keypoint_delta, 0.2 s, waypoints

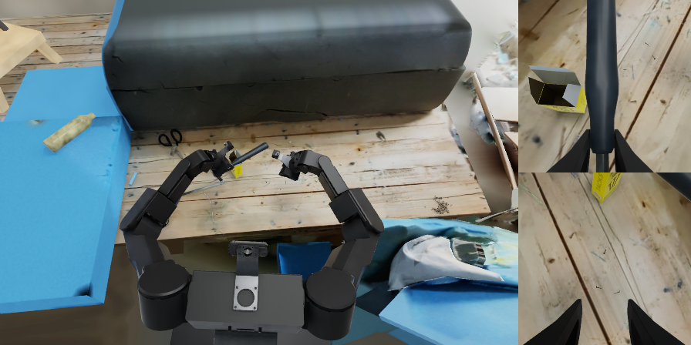R 96 1084 732, -45 83 32, 35 -17 92, 37. L -122 1081 752, 55 75 37, 57 -1 -82, 20. Camera 1265, 0 83 55, 100 0 0

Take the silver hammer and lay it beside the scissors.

R480522514507502501512510490 L483501504478502531496501496
